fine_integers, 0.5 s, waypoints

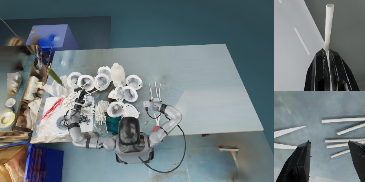R 288 -182 57, 15 -7 -99, 99 0 15, 50. L 352 332 253, 93 -30 24, 35 44 -83, 4. Camera -129 -23 1151, 46 -2 -89, -4 -100 0
28789,-18198,5663,21113,21011,842,4980,35208,33160,25304,-4945,13318,-11162,421

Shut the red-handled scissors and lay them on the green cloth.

21284,-19340,5189,13885,26852,-478,5058,35198,33187,25318,-4950,13311,-11141,0
